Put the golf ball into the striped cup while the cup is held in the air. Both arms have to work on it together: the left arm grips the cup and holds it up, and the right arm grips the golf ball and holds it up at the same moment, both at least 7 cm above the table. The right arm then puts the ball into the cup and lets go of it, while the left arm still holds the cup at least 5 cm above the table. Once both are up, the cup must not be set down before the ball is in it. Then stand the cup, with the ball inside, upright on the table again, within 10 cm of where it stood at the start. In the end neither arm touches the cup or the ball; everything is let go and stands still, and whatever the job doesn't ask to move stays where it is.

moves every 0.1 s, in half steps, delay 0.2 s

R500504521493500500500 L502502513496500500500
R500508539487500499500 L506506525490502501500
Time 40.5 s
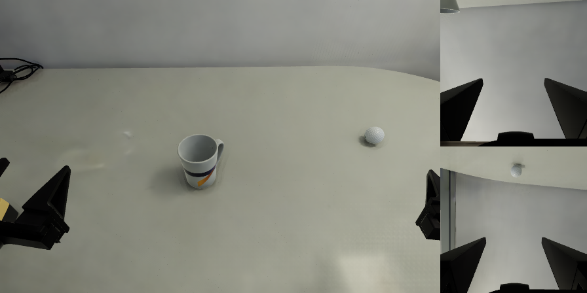C546 R582572299518512598402511517089 L437565305512500599401495512088

R502522571472496497500 L513516540482502503500
R504536593460490497500 L520520553476504505500
R520544609455476494500 L542528555474510505500
R531552620453462493500 L558534551474514505500
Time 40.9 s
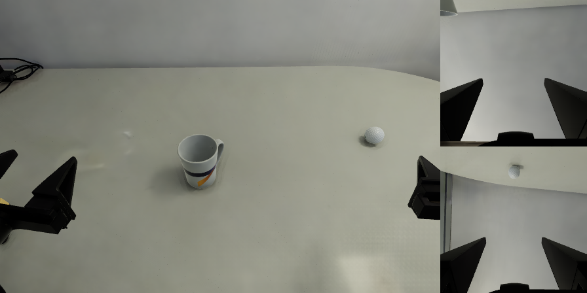C546 R581572309515521596402512513089 L438566312513508599401494513088

R551558615457452494500 L573534538478518506500
R564560609461444496500 L577532531482520503500
R572562598467442497500 L578532525485520503500
R574562587468444500500 L576534524485520503500
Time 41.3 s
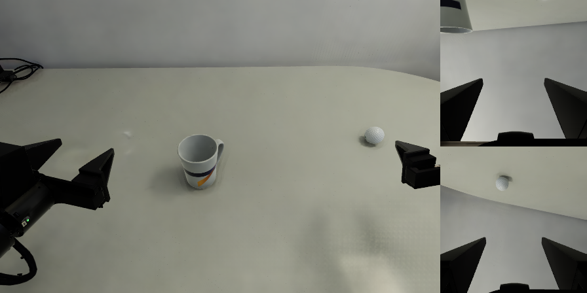C546 R584578325491541591404519481089 L450572320522522595403494524088

R572562579471446502500 L576534524486520504500
R565554575474450501500 L576534524486520504500
R558552571477454500500 L576538524486520504500
R551550572477454500500 L576538524486520504500
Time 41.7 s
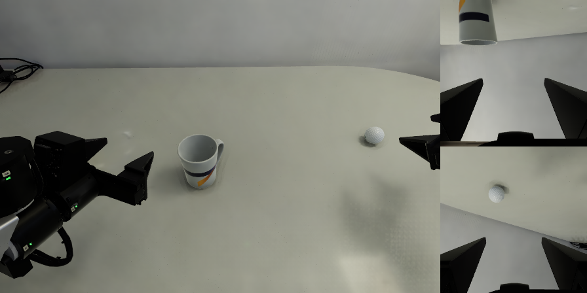C546 R595587339459558571420514442089 L464578325532530590407494535088

R548552572478456499500 L569540524486518504500
R544552572478456499500 L565538524487516502500
R535548562482464499500 L552532519490512501500
R528546556485470498500 L540526514490510501500
